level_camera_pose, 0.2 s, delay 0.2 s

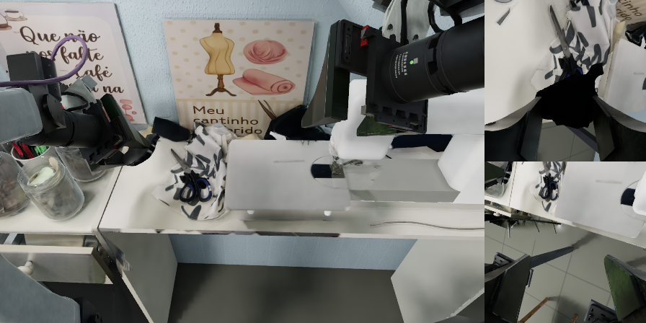R 120 261 329, -45 65 62, 89 39 24, 87. L -215 431 457, 38 66 65, 80 -59 14, 54. Camera 558, -1 71 70, 100 1 0
R530565332455565562589539524087 L446608364538566565580441514054

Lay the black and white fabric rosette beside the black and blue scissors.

R517562336442543569579550534087 L451596361553557562559422521014
